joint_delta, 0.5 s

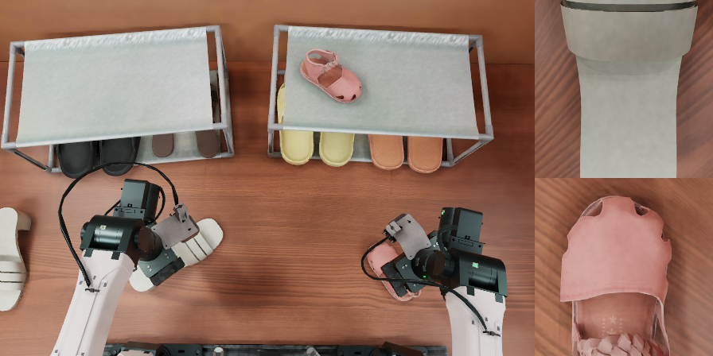R joints -14 71 56 -68 -7 -46, 214 -281 139, 14 9 -99, 54 -84 0, 92. L joints -6 81 64 -74 0 48, 231 231 141, 0 0 -100, -80 -61 0, 87. Camera 152 6 969, 28 0 -96, 1 -100 0

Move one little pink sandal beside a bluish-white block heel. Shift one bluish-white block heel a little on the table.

R507513431580499511501 L502497468528500502501
